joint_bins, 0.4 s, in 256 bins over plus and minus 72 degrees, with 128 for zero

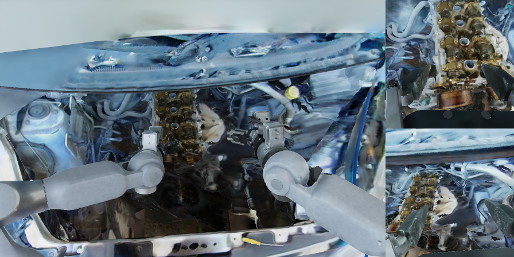R joints -80 -28 65 123 142 -22 43, 546 -219 1116, 81 12 -58, 14 -99 -1, 88. L joints 126 61 -93 -108 -144 4 -58, 593 48 945, 69 -7 -72, -11 -99 0, 78. Camera 49 -42 1960, 50 -2 -87, -7 -100 -1

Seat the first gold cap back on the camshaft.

done
